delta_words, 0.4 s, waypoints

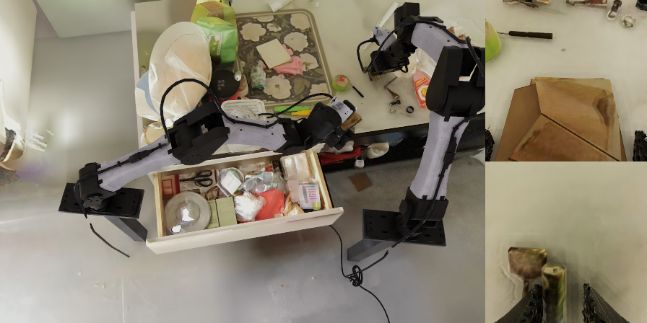R 445 888 722, -6 97 24, 96 -1 29, 27. L 307 889 540, 69 44 58, 64 1 -76, 89. Camera 1340, 2 91 41, 100 -2 0

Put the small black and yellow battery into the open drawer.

R right 2 down 6 near 6 tipnear 2 close 6 L up 1 tipleft 1 open 1
